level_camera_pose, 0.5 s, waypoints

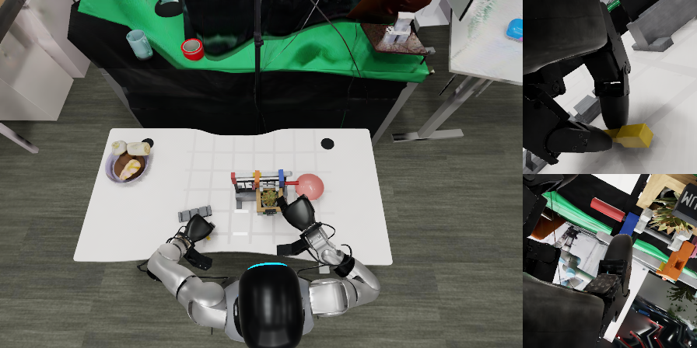R 84 867 284, 0 83 56, -75 -37 55, 59, tips -10 51 129, -3 121 127, -44 50 62. L -241 1063 251, -12 97 21, -86 0 -52, 7, tips -13 -81 123, -11 -97 122, -52 -47 58. Camera 1077, -2 91 42, 100 2 0
R521717321500583556425463555059t500500500i500500500m500500500 L440766313488597521414500448007t500500500i500500500m500500500

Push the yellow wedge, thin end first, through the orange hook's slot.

R521717321500583556425463555064t500501500i500499500 L439760313487596523414500449000
